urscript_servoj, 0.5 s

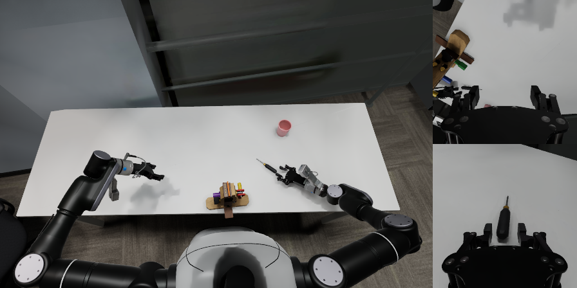R joints 68 69 -124 -82 74 -39 25, 427 -272 39, 58 74 -35, 78 -62 -1, 33. L joints -126 78 129 -100 115 -50 55, 397 281 209, 14 -57 -81, 74 60 -30, 65. Camera 59 29 1159, 43 0 -90, -5 -100 -2
servoj([1.1947, 1.2069, -2.1560, -1.4225, 1.2984, -0.6769, 0.4448]) # right
rq_move(129) # right
servoj([-2.1920, 1.3605, 2.2532, -1.7436, 2.0041, -0.8703, 0.9536]) # left
rq_move(4) # left

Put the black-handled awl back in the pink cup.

servoj([1.1958, 1.2080, -2.1568, -1.4225, 1.2975, -0.6778, 0.4446]) # right
rq_move(125) # right
servoj([-2.1874, 1.3620, 2.2542, -1.7128, 1.9743, -0.9195, 0.9227]) # left
rq_move(0) # left
